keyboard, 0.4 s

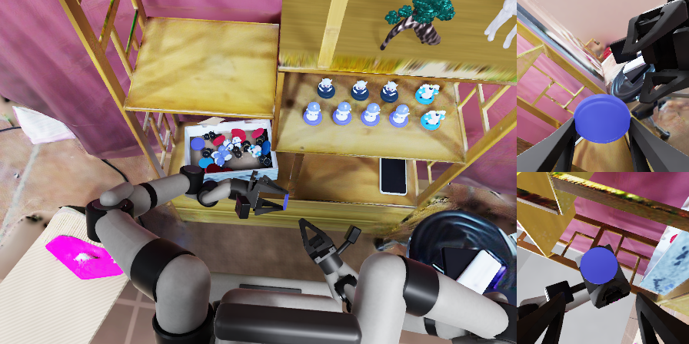R 127 973 288, -57 -29 77, 4 92 38, 58. L 72 953 345, 97 4 -22, -18 72 -67, 43. Camera 1135, 1 91 41, 100 -1 0

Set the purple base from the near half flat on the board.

R> a6 w6 x1 L> d1 r2 w1 k1 q1 l1 x5
